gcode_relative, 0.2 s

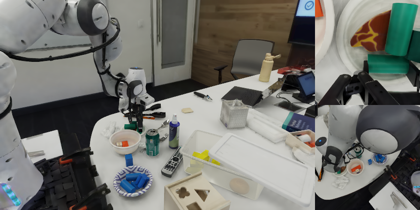R 542 345 25, 0 0 -100, 40 91 0, 60. Camera 142 -521 628, 46 77 -44, 86 -51 -1

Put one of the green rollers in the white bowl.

G91 G1 X-1.9 Y-1.0 Z22.8 A0.0 B0.0 C0.0 S20.3
